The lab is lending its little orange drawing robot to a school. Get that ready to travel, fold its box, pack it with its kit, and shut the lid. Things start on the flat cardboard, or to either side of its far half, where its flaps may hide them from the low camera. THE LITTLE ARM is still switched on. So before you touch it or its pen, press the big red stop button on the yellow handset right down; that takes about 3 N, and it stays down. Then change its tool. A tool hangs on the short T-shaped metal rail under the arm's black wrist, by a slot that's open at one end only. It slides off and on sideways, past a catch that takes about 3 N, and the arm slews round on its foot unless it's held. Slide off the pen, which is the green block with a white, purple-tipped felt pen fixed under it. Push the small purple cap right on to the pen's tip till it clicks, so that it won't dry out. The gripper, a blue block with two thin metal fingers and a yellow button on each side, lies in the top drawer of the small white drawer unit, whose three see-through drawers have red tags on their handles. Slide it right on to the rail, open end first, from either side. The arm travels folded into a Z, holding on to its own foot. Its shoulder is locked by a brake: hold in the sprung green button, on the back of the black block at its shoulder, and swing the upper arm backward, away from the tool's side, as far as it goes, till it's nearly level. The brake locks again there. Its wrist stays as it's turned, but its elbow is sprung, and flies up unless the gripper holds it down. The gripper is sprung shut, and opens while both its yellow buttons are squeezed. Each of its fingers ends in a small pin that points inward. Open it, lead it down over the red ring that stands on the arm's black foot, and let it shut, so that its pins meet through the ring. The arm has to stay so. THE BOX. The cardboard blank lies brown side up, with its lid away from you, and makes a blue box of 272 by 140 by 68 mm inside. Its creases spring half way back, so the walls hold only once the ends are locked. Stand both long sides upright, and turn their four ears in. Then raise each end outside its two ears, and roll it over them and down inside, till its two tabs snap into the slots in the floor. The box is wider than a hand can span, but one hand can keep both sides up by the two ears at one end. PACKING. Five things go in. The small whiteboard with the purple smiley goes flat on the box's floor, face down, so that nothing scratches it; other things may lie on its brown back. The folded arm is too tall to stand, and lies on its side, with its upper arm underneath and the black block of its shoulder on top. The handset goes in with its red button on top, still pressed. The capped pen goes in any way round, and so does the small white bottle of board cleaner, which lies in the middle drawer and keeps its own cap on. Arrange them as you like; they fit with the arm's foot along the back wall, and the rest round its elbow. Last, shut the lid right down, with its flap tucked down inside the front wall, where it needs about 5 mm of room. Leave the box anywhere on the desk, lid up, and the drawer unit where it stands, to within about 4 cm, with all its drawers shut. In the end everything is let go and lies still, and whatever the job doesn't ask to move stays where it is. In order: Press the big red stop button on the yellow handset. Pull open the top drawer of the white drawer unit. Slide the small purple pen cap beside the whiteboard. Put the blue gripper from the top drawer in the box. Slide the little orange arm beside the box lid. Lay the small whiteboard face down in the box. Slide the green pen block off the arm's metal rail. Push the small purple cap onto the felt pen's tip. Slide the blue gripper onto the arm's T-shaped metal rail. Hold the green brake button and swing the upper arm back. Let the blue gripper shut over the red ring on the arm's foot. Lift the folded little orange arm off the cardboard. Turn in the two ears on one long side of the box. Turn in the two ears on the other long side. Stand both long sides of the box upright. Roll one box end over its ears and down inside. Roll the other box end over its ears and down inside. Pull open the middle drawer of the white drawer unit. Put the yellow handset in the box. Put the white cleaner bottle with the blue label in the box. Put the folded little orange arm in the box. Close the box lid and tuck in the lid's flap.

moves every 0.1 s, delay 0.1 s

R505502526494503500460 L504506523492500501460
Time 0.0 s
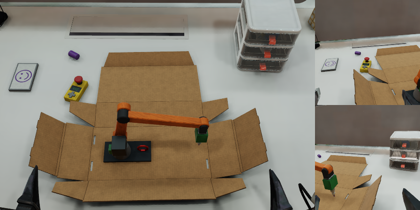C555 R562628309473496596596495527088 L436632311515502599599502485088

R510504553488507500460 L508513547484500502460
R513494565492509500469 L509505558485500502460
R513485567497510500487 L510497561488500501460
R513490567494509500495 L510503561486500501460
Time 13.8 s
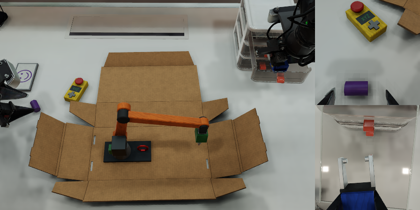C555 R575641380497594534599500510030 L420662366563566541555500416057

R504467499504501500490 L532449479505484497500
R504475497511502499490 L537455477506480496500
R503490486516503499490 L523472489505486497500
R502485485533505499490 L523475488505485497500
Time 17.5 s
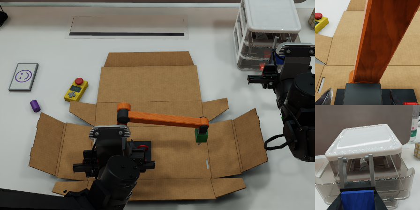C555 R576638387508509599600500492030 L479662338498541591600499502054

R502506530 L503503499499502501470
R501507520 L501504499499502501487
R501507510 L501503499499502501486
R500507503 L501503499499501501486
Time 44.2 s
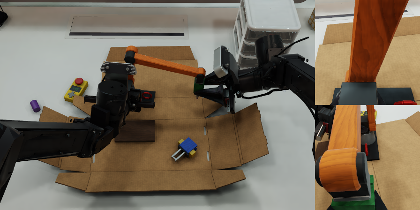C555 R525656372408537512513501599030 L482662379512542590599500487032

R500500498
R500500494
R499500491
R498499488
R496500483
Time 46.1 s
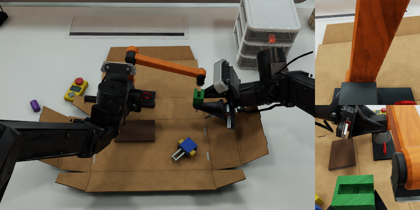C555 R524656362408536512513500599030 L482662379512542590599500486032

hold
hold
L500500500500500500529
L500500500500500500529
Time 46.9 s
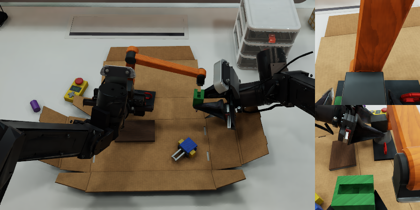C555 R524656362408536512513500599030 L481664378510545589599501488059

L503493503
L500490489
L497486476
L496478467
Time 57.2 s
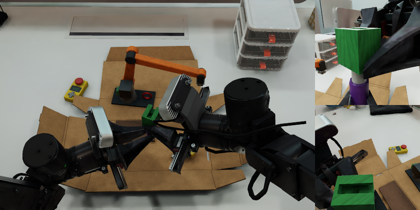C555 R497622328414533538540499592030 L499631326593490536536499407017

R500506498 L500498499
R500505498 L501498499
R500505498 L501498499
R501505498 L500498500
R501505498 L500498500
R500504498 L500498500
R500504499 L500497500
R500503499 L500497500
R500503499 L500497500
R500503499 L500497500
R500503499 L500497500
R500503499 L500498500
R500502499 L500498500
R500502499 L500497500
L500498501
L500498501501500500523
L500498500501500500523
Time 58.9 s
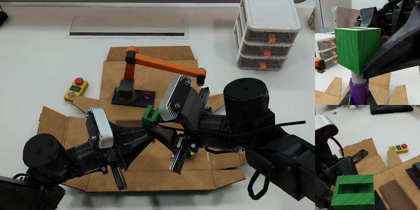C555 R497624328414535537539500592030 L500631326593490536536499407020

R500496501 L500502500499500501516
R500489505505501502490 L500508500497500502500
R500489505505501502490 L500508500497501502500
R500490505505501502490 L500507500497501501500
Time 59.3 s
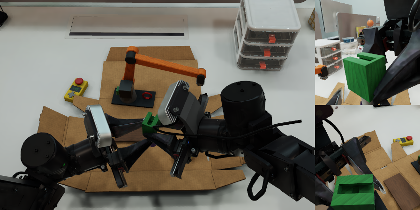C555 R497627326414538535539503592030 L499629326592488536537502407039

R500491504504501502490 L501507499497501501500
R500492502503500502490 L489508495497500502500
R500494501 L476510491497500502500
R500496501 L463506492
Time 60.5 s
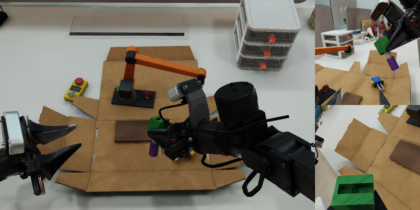C555 R500634328422551536563557554030 L464631324593493537537502407039

R508526510456531506490 L500503500
R509526512458532506490 L499503500
R509526513459533505490 L499503500
R510526514460535504490 L499502500
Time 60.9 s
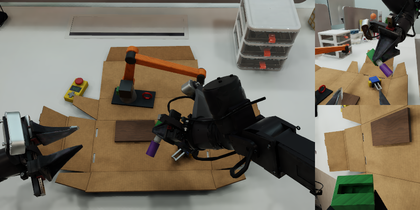C555 R502643332431565533566574492030 L464631323593493536536502407039

R510526514461536503490
R510527516462537503490
R510527517463538502490
R511527519464540501490
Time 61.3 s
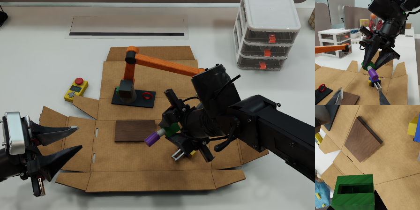C555 R505652339442577528546559433030 L464631323593493536536501407039

R511527521465540500490
R506528519472533499490
R502529515478525498490
R495529508487514498490
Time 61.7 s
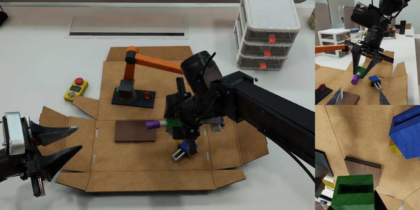C555 R506661348452585521509528404030 L464632323593493536536501407039

R491528504494507498490
R492522501498502498490
R496515501
R502508501
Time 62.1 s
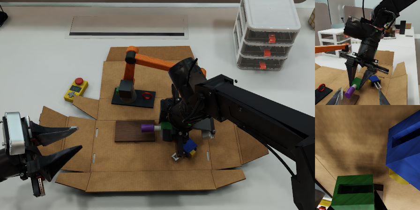C555 R503669349454587518502521402030 L464632323593493536536501407039

R503507499
R504506498
R504506498
R503505498
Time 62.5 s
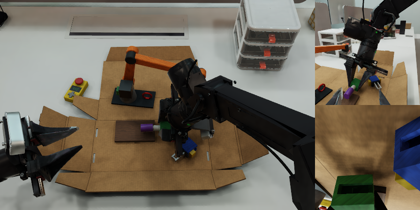C555 R502670350454587519502522402030 L464632323593493536536501407039

R503505498
R503504498
R502502498
R501502499
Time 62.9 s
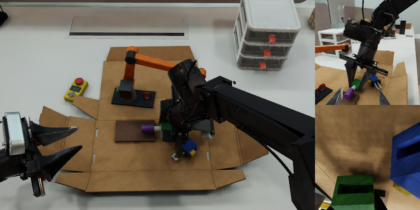C555 R503671350455588518501521402030 L464632323593493536536501407039

hold
hold
hold
hold
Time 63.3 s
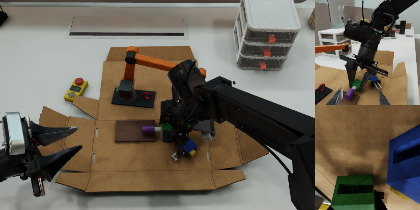C555 R503671349456588518501521402030 L464632323593493536536501407039

R500499500500500500519
R500499500500500501519
R500500500500500501513
hold
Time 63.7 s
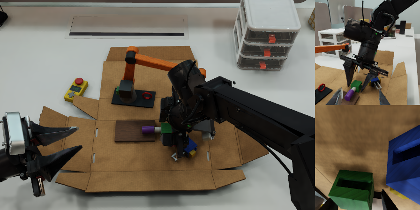C555 R504671349456588518501520402046 L464632323593493536536501407039

hold
hold
hold
hold
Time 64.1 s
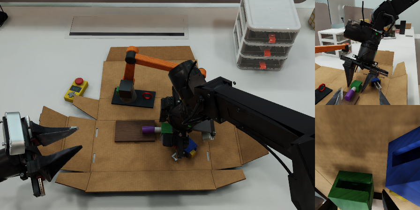C555 R503671349455588518501520402047 L464632323593493536536501407039

hold
R510480496 L509511520494485504522
R519461492 L517522539489470508522
R524466487497486496517 L519532553484460512512
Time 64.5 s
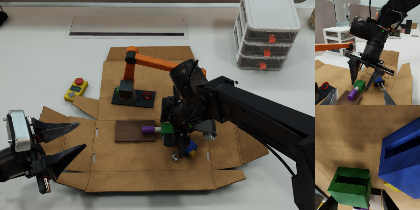C555 R505667348455588517501520402047 L466633327589497545545497411054

R525484484494471492517 L516534556484457514500
R526498477491462489509 L515532556484457514500
R528502473490459488500 L514531554484457514500
R526498474490458489500 L512531551484457513500
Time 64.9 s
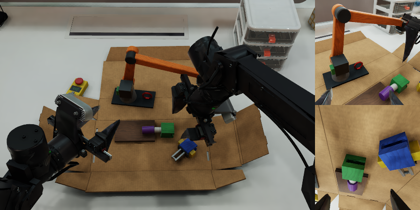C555 R515659345460592499533513407063 L476645347555523580583493445061

R527497474490459489500 L511530549484457512500
R519499481493473492500 L503519528490472507500
R510501488496488496500 L495508508496487503500
R503501495498496499500 L494499502500496500500
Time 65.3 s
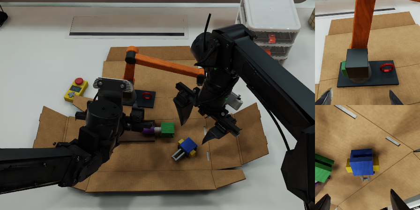C555 R522658339474594477568501426063 L481655361514543589599500484061

R502501497 L499495502
R502501497 L500495502
R502501497 L500495502
R502501498 L500496502
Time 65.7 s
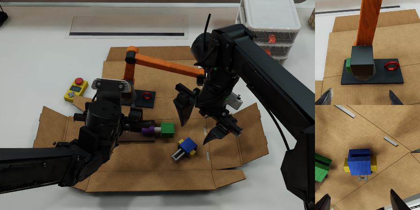C555 R522658339474594476569501428063 L480656361513543589599500486061

L500496501
L500497501
L501498501
L501498501
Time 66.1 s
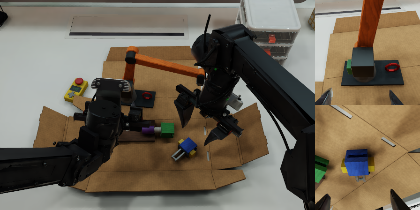C555 R523658338475594476570500428063 L480655362512542590599500487061

hold
hold
hold
R494514498500502500496 L502507515
R488528496500505499500 L504514531
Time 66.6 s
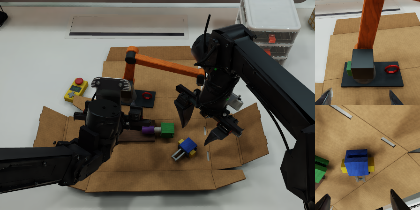C555 R523659338475594475569499428063 L480655363512542590599500487061

R485531496501505500500 L504519536499502501500
R486525499503504501500 L505518532499503501500
R491516500503503501500 L505513523
R494510500 L504511516
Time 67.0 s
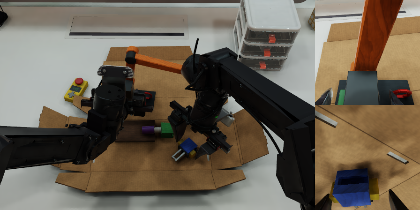C555 R519671335475594475567498425060 L481660376512542590599499487061

R496503501 L503507508
R497499502 L502504503
R498497501501500501460 L501502500499501501460
R498497501501500501460 L501502500499501501460
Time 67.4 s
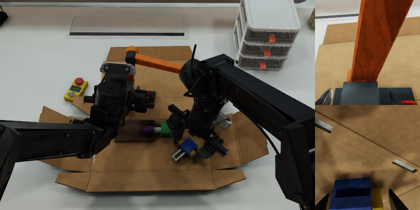C555 R518673335475594476566499425053 L482662379513542590599499487054

R499497500501500501473 L501504499499501501471
R499497500501501501485 L500504499499501501487
R499498500500501500485 L500504499499501501486
R498498501500500500485 L500503499499501501486
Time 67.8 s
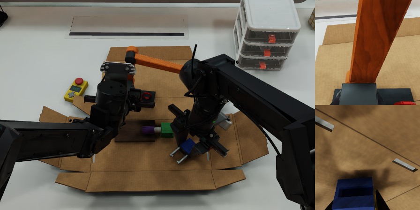C555 R518673335475594477566499425034 L482661379513542590599499486032

L500503499
L500503499
L500503499
L500503499
L500503500
L500503499
L500502499
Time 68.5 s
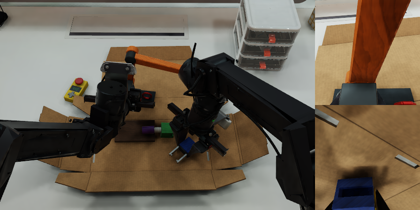C555 R518672335475594477566500425034 L482661379513541590599499486032

L500502499
L500502499
L500502499
L500502499
L500502499
hold
R500483496
R500465492 L500502499
R502455488505492507490
R504454487509484514490
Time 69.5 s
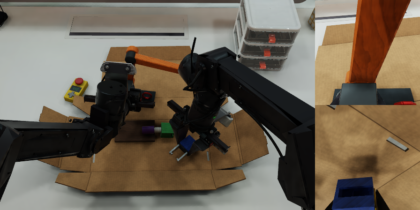C555 R517665334474594477567500426033 L482661379513541590599499486032

R506465491514474521490
R508474497519468524490
R507480507525466525490
R505482513528466525490
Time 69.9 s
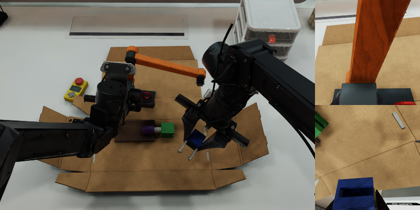C555 R521653331457589482582529451033 L482661379513541590599499486032

R504486517531466524490
R504488519533467523490
R505489522536469522490
R505490523538470521490
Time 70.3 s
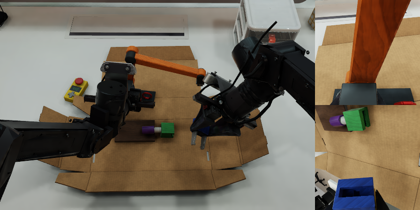C555 R524650337438578490578562501033 L482661379513541590599499486032

R505492524540472519490
R504494524541473518490
R504499523543474516490
R505500522544476516490
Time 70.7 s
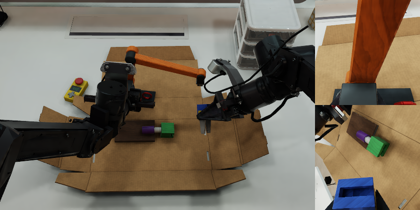C555 R526648346423564501554564554033 L482661379513541590599499486032

R505502524545478514490
R505504525546479513490
R503509527547481512490
R501512527547482511490
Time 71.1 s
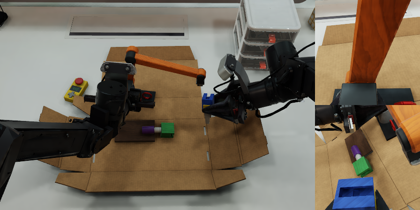C555 R529651355413548509527531591033 L482661379513541590599499486032

R490510520531489508490
R481506512515494505490
R483499505506497504490
R492497501502498503490
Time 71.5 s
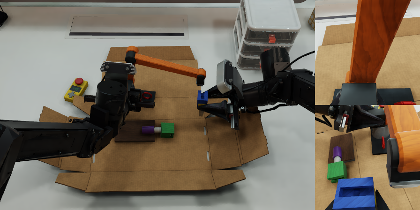C555 R525657362409539512514501599033 L482661379513541590599499486032

R499495500
R501496500
R500496500
R500496500
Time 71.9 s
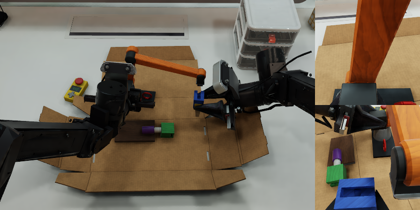C555 R524657362408538512513500599033 L482661379513541590599499486032

R499496500
R499497500
hold
hold
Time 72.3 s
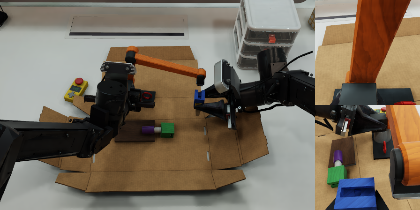C555 R524656362408536512513500599033 L482661379513541590599499486032

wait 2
R500499505500501498490
R501497510499502496490
R501500507498502496490
R501504502498502497490
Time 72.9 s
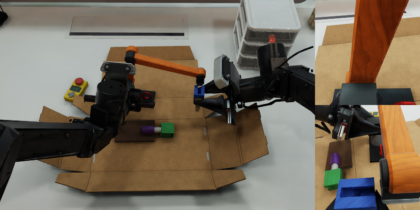C555 R524654364408537513513499599032 L482661379513542590599499486032

R501505500
R501505500
R501504500
R501504500
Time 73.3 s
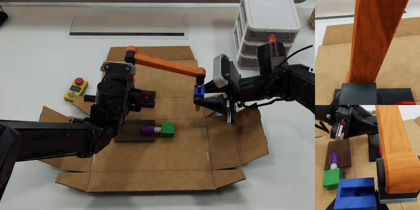C555 R524654365408538513514499599032 L482661379513542590599499486032

R501503500
hold
hold
hold
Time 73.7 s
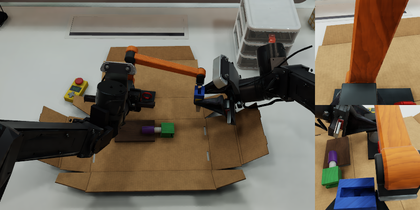C555 R524655365409539513515500599032 L482661379513542590599499486032

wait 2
R500499501
R500498501500500499490
R500498503
R500499505
R500500507
R501501507
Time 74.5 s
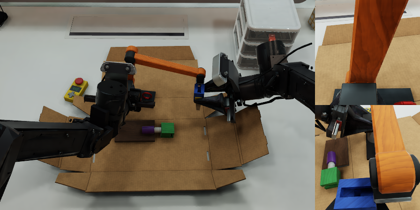C555 R524655366409540514515500599032 L482661379513542590599499486032

R502500508
R502500509
R502500510
R503500512
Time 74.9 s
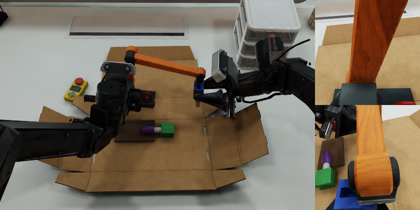C555 R524655368409540513515501599032 L482661379513542590599499486032

R503500514
R503500513
R503500507
R502499504
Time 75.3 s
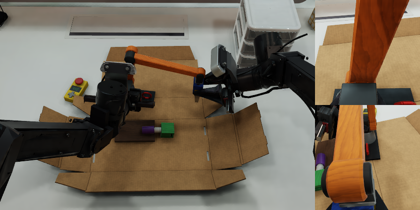C555 R524655372409540512514501599031 L482661379512542590599500486032

R502500504
R502500504
R502500503
R502500503
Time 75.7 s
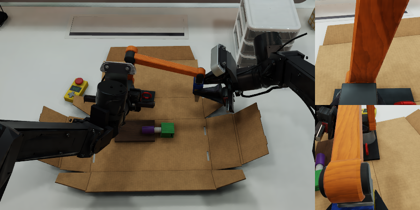C555 R524655372409540512514501599031 L482661379512542590599500487032

R502500503
R502499502
hold
hold
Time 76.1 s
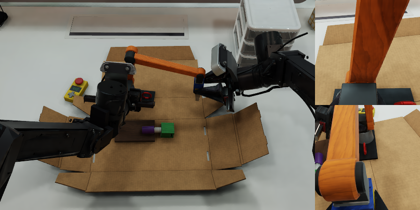C555 R525655373409540513514500599031 L482661379513542590599499486032

hold
R494499499
R487499499
R479498500
R472495502500499500490
R465494503500499501490
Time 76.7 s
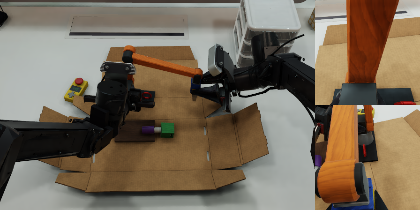C555 R522656373409540513515501599031 L482661379513542590599499486032

R462495503
R462498503
R462498504500500501490
R462498504
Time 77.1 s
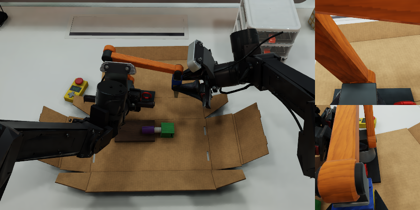C555 R510654375409539513515501599031 L482661379513542590599499486032

R462498504500500501490
R464499504
R465500503500500501490
R472501502
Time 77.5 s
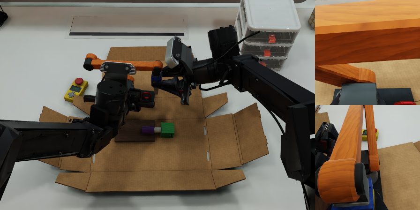C555 R497652377408537513514501599031 L482661379513542590599499486032

R478502502
R481502501
R482504501
R488506500
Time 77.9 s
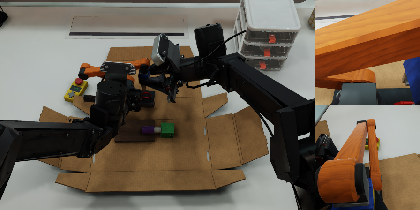C555 R490651378407536512513500599031 L482661379513541590599499486032

R493507499
R496506499 L498500501500500500514
R496506499 L497500501500500500512
R496507499 L498496502501499498507
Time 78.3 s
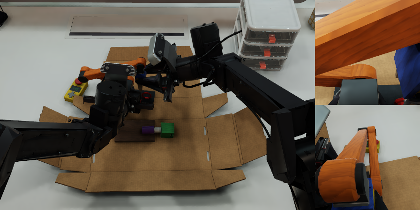C555 R489651378408536513514500599031 L481663378513544589599501485039

R497506499 L499492503503498498500
R497504499 L500492503503498498500
R498502499 L499492503503498498500
R498502499 L499493503502498498500
